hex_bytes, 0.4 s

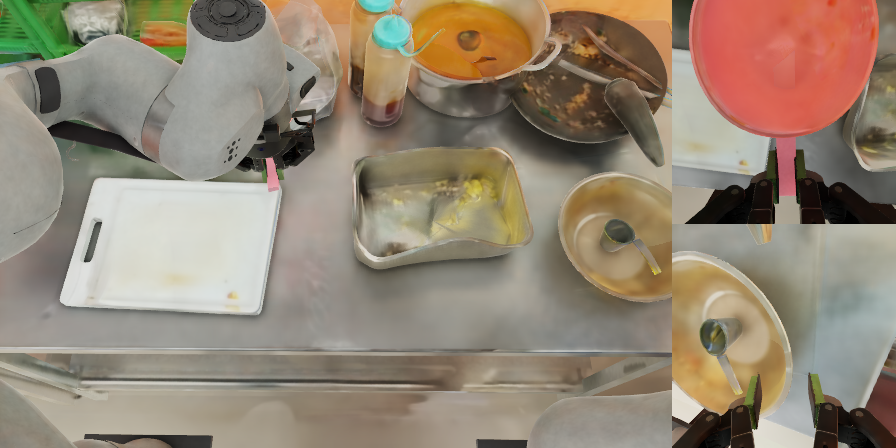R 593 817 401, -34 94 -5, 93 34 10, 46. L -111 708 431, -2 99 13, 99 0 11, 17. Camera 924, -2 90 43, 100 2 0

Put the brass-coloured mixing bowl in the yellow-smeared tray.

8067FD9878008008007AC7F17F8807800800800FF7
